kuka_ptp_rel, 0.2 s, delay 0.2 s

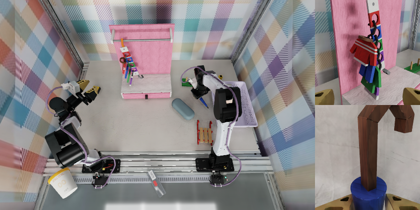R joints 8 119 89 -52 7 -23, 425 -273 44, 15 -11 -98, 47 -86 18, 23. L joints 32 80 33 65 71 -16, 345 333 278, 76 -64 9, -65 -76 1, 57. Camera -161 1 954, 50 0 -87, -1 -100 -1

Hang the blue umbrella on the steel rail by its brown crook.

R: PTP_REL {A1 0.87, A2 -5.76, A3 -4.63, A4 4.27, A5 -4.89, A6 -0.26}
R: GRIP(0.0)
L: GRIP(56.7)
